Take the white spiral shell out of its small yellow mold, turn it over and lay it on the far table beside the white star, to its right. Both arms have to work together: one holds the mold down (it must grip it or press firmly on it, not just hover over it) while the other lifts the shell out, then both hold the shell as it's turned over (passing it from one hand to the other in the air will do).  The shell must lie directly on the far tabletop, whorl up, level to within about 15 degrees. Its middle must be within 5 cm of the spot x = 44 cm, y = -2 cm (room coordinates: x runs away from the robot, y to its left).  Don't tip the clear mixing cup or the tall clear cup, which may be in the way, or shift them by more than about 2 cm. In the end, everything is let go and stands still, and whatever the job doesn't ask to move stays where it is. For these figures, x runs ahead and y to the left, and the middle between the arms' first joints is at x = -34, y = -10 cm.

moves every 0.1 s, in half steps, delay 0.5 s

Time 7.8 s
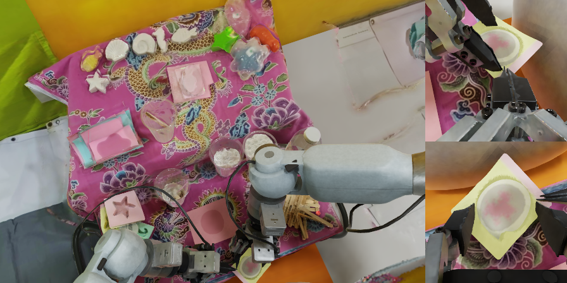C566 R521762278489587452401486497056e613663304 L515761277577564499496503400000e427683199

R503502503501502498492 L493510495
R503502503 L493510497
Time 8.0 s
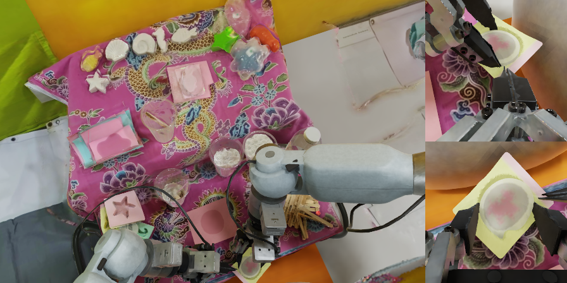C566 R522763279490587452401487498051e613663304 L515761277577564499496503400000e427683199

R504502502 L493512497
R504502502 L493512495
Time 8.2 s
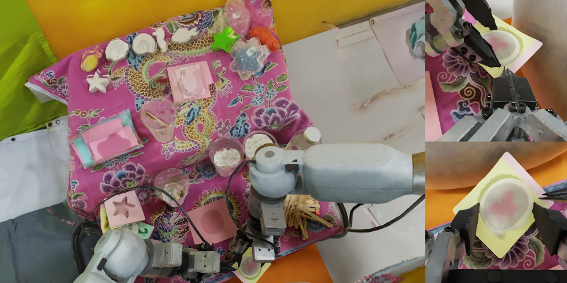C566 R522763279490587452401487497051e613663304 L515761277577564499496503400000e427683199

R504502502 L493510495
L493510497
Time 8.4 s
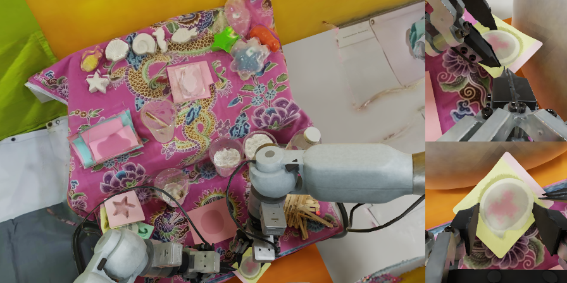C566 R522763279490587452401487497051e613663304 L515761277577564499496503400000e427683199

L493510497
L493512495
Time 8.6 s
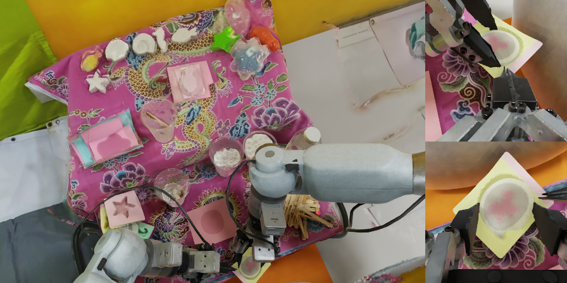C566 R522763279490587452401487498051e613663304 L515761277577564499496503400000e427683199

L493512495
L493510497
L493510497
L493512495
L493512495
R504494502 L493510497
R504484502 L493510497
R501466503 L493512495
R498452506501498503490 L493512495
R487430529507494514490 L493512495
R480414546510490522490e530448515 L493512495
